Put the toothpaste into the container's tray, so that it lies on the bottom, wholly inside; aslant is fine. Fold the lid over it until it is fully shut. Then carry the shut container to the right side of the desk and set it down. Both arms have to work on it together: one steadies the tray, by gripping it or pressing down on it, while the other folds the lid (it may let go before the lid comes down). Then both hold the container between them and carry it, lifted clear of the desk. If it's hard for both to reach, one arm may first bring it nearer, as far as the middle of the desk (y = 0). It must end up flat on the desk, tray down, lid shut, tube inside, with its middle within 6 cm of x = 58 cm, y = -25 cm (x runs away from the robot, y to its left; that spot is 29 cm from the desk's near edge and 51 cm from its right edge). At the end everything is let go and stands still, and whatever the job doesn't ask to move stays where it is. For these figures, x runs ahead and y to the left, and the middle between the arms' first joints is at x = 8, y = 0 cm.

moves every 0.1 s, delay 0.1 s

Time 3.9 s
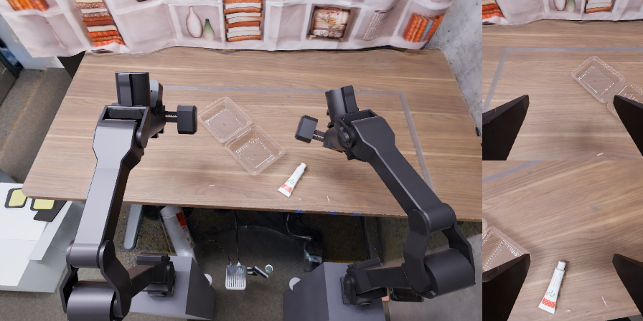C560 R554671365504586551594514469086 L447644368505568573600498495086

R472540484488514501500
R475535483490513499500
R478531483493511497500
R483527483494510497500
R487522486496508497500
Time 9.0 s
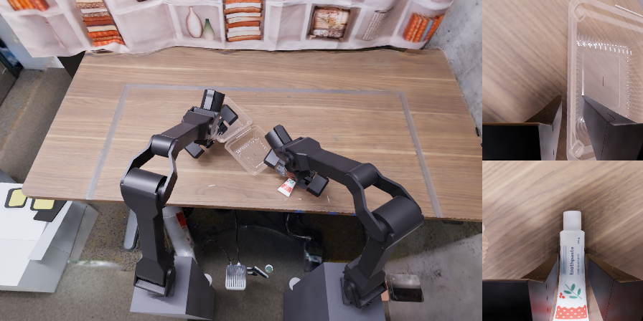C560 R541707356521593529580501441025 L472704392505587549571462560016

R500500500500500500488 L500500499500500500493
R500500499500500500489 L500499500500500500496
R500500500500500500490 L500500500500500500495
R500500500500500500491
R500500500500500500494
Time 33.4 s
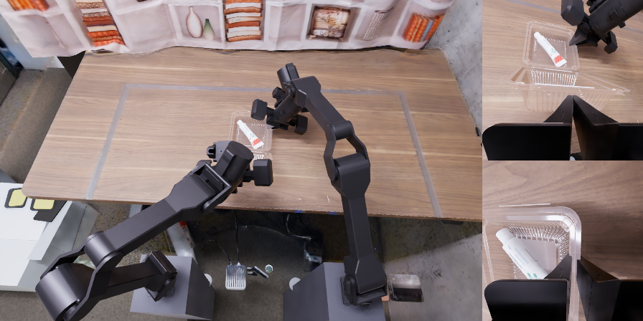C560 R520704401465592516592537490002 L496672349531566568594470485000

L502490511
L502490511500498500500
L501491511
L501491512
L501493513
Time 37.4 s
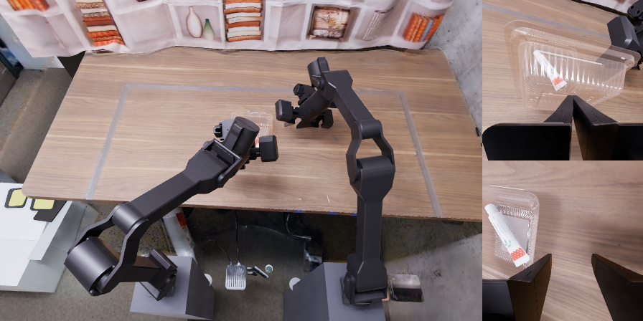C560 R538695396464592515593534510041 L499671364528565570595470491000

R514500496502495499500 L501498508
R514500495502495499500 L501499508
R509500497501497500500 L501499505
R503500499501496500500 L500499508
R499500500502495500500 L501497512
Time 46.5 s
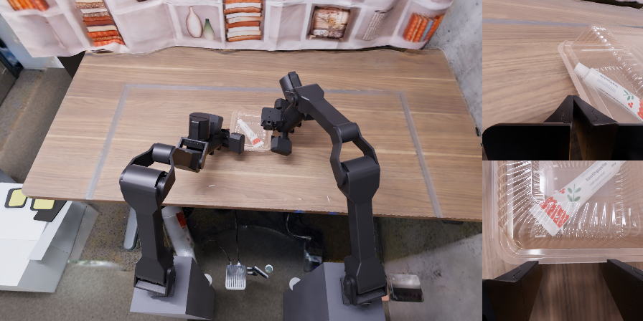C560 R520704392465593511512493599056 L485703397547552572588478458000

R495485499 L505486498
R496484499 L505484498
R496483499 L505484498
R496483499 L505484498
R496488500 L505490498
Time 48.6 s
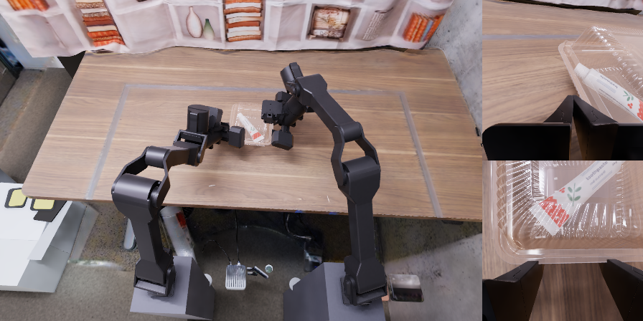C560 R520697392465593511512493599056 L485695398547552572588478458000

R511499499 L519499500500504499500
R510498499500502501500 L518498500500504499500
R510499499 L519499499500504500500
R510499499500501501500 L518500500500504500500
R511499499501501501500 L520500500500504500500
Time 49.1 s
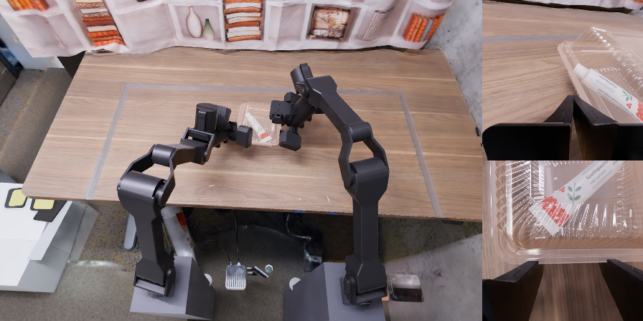C560 R527697391465593512516493599056 L492695398550551570586478454000

R510498500501502501500 L518500500500503499500
R509499499 L518499500500503499500
R510498500500501501500 L518500499500504500500
R511498500500502501500 L519499500500504500500
R509499499 L518500499499503499500
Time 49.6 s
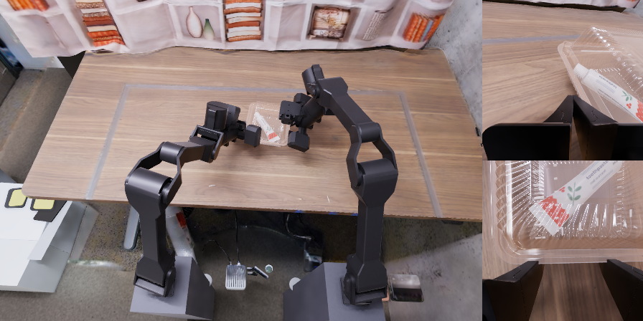C560 R534697391466593513519493598056 L499695399553551568584478451000

R509499499501501501500 L518499500500503499500
R510498499501501501500 L518499500500504500500
R511498500501502501500 L519500499500504500500
R510498500 L519499499500503500500
R509498499500501501500 L518500499500503500500
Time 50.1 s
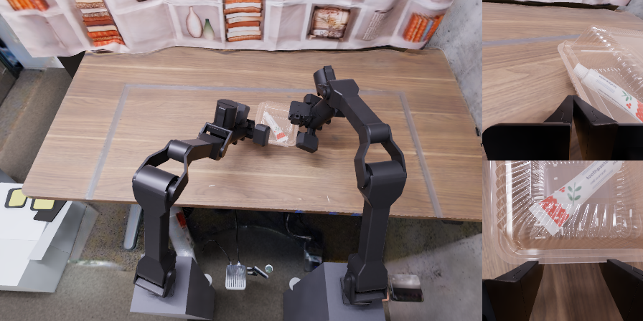C560 R541697390466593515523493597056 L506695400555551566583478448000

R510498499500501501500 L519499499500504499500
R510498500501501501500 L519500499500504499500
R510499500500502501500 L518499499500504499500
R510499500 L518499499499503500500
R510498500501501501500 L518499500499503500500
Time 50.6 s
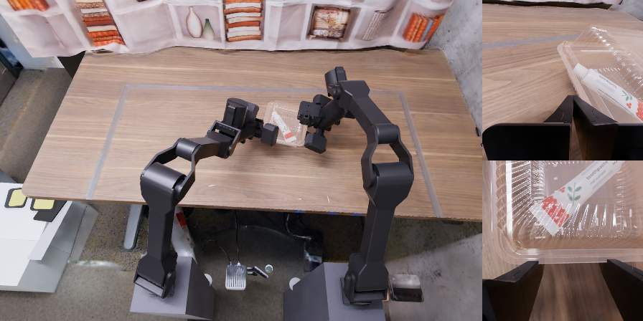C560 R547697390466593516526493596056 L513695401557551564581478445000

R511499499501501500500 L519500499500504500500
R509498499501501501500 L518500499500504499500
R510498500500501501500 L518499499500503499500
R511498500500502501500 L519499499500503500500
R511499500 L519499499500504500500
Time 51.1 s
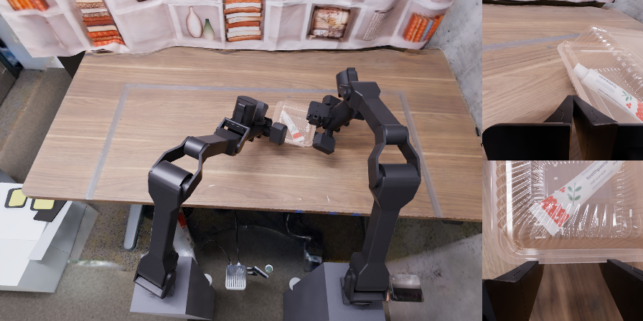C560 R554697390467593517529493595056 L521694401560551562579477443000

R510499500501501501500 L518500499500504500500
R509498500501501501500 L518499499500503499500
R510499499500502500500 L518499499500503500500
R510498500 L519499499500504500500
R510498500501501501500 L518500499499504500500
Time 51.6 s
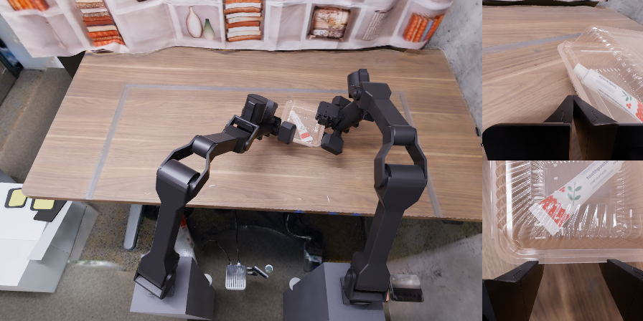C560 R561697389468593518533493594056 L528694402562551560577478440000

R510499500501501501500 L518499499500503499500
R510500499500502501500 L519498499500503499500
R510499500 L520499498500503500500
R510498500500501501500 L518499498500503500500
R510498500501501500500 L518499499500504500500
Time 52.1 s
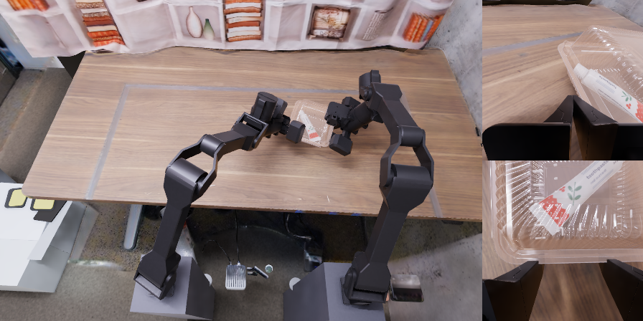C560 R568697389468593519536493593056 L535694403564551558575478437000

R510499500501502500500 L518499499500504499500
R511499500 L519499499500504499500
R510499500500501501500 L518499498500503500500
R510499500 L519499498500503500500
R510500500500501501500 L518500499500503500500
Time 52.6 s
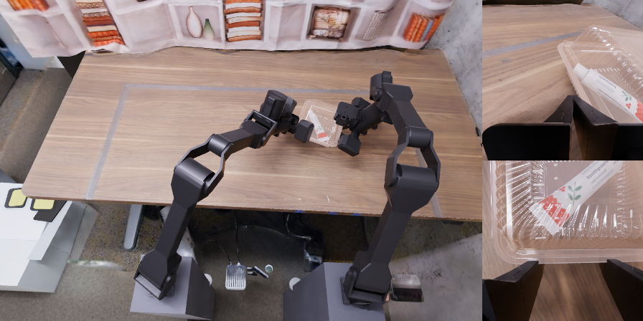C560 R574697388469593521540493592056 L542694404566551555572478434000

R511501500501502501500 L519501499500504499500
R509501501 L518501498500504499500
R509503500500501501500 L517502498500503500500
R508503501 L516503498
R507503500500501500500 L515503498500503500500
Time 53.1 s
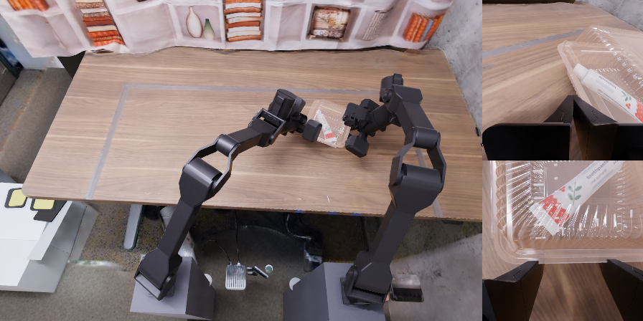C560 R581698388469593522543493590056 L549695404568551553570477432000

R506503501 L514503498500503499500
R505503501 L512502498
R504502501501501501500 L512503497499503500500
L509501497
R498502501 L506503497
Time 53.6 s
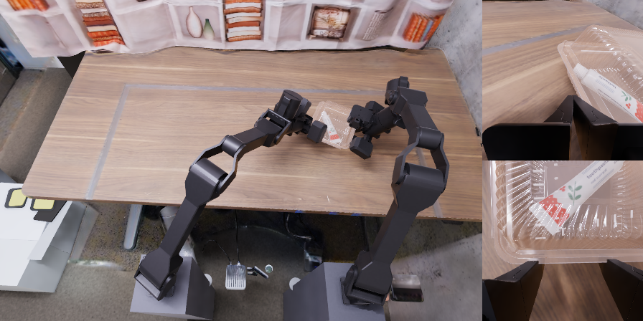C560 R585700388470593522544493589056 L554697405569551551568477431000

R497504501 L505505497
R497505501 L505506497
R497505500 L504505496
R497504500 L504505496
R497504501 L504504496
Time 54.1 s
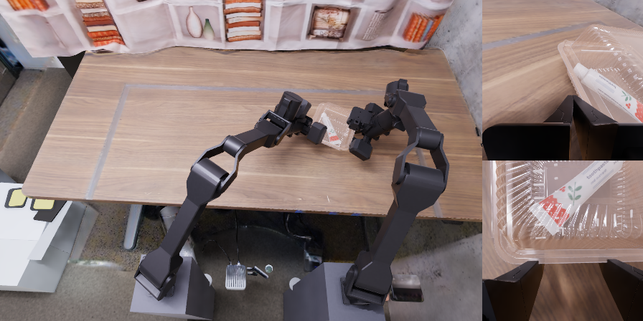C560 R585702388470593523545492589056 L554699405569551551568477430000

R497503501 L504503496
R497502500 L504503496
R497503501 L504503497
R497504501 L504506497
R497504500 L504505497
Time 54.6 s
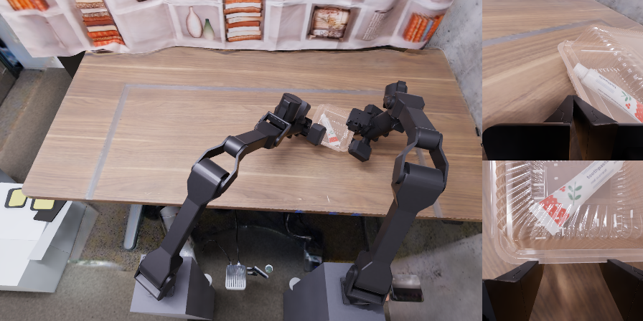C560 R585703388470593523545492589056 L554701405569551551568477430000

R499502500 L502503497
R500501499 L501501498
R501499499 L500501498
R502499499 L499499499
hold
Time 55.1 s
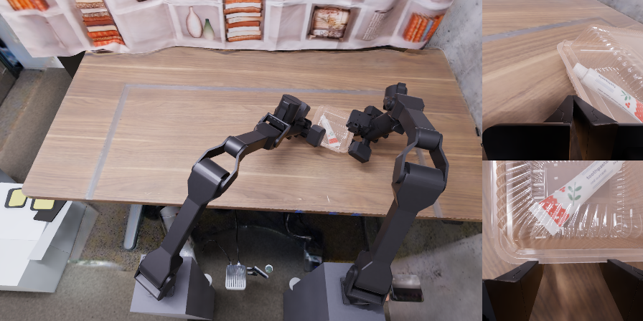C560 R585704388469592523544493589056 L554702405570551550567477430000

hold
hold
hold
hold
R506499498 L494500502
R511499495 L490500504
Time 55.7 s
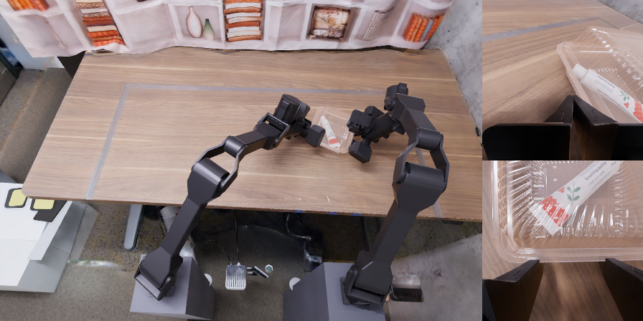C560 R585704387469592523544493589056 L554702404571551549567476429000

R510499496 L491500504
R508496496 L491496504
R507492496 L491492503
R509491496 L491492503
R508489497 L492491503
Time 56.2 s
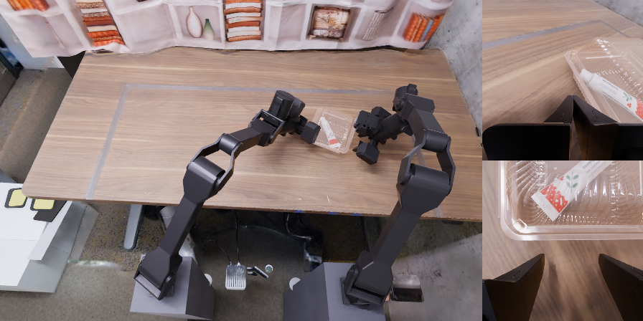C560 R590702385469592523544493589056 L550699406571551549566476429000

R506487498 L494489502
R505485498 L495487501
R505486497 L494485502
R506486497 L493486502
R504491499 L496491501
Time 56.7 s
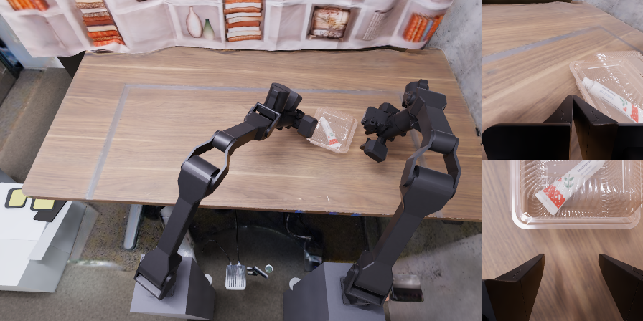C560 R593696384469592523544493589056 L546694408571551549566476429000

R503491499 L497491501501500500528
R504489498 L496489502501500500528
R504487498 L495486502500500500520
R505486498 L494486502
R505486498 L495486501
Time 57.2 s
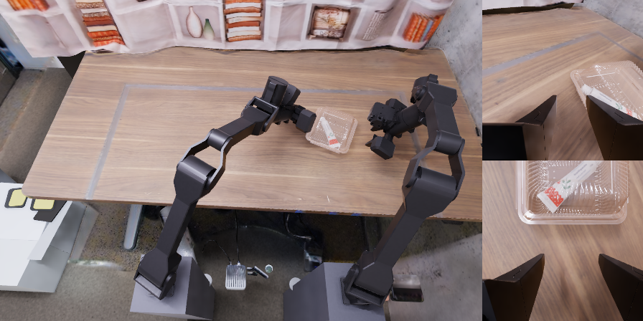C560 R595690383469592523544493589056 L544688409571551549566476429029

R504489498 L496490501
R503489498 L496490501500499500528
R503487498 L496487501500500500528
R503486498 L496485501500500500516
R504485499 L496485502
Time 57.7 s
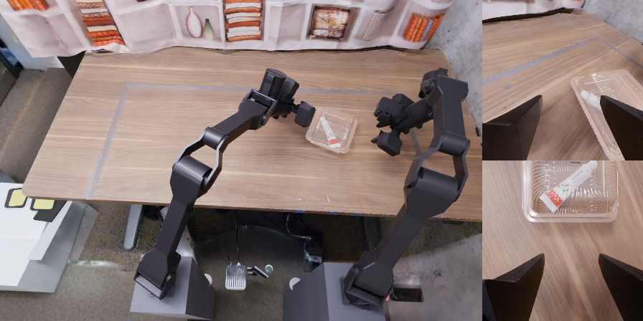C560 R597684382469592523544493589056 L542682409571551549566476429058

R502492499 L498491501
R501497500 L499498500
hold
hold
hold
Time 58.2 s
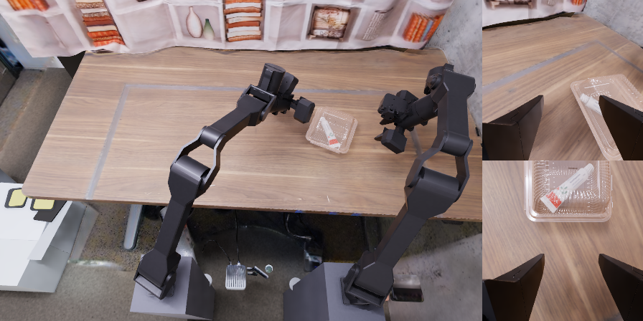C560 R598681382469592523544492589056 L542679410571550550567476429056

hold
hold
hold
hold
hold
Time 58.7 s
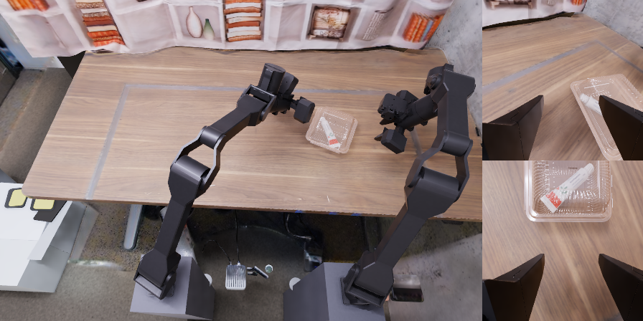C560 R598681382469592523544492589056 L542679410571550550567476429056

hold
hold
hold
hold
hold
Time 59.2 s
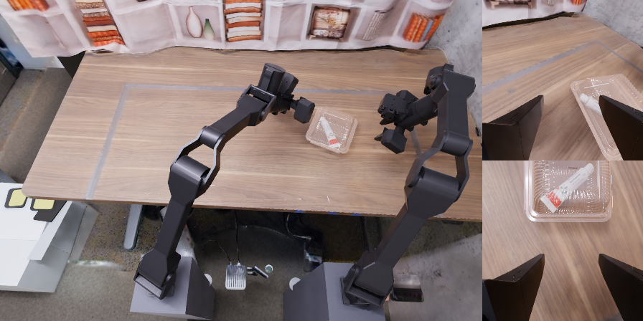C560 R598681382469592523544492589056 L542679410571550550567476429056

done
